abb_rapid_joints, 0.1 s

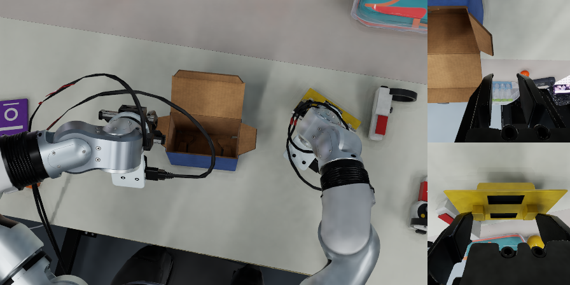R joints -90 -36 94 51 -35 -31 46, 426 -151 53, 47 -18 -86, 35 94 -1, 71. L joints -101 79 -81 -25 23 -20 -73, 301 148 172, 51 11 -85, -18 98 2, 26. Camera 115 -26 899, 24 7 -97, 28 -96 0
T_ROB_R: MoveAbsJ [-89.7,-36.2,94.5,50.8,-34.7,-30.8,46.4], vmax, fine, tool0;
T_ROB_R: g_MoveTo 71.5;
T_ROB_L: MoveAbsJ [-101.4,78.5,-81.5,-25.1,22.9,-19.9,-72.7], vmax, fine, tool0;
T_ROB_L: g_MoveTo 25.9;

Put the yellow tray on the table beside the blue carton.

T_ROB_R: MoveAbsJ [-91.3,-36.1,99.6,50.7,-30.9,-29.9,44.9], vmax, fine, tool0;
T_ROB_R: g_MoveTo 57.1;
T_ROB_L: g_MoveTo 25.8;
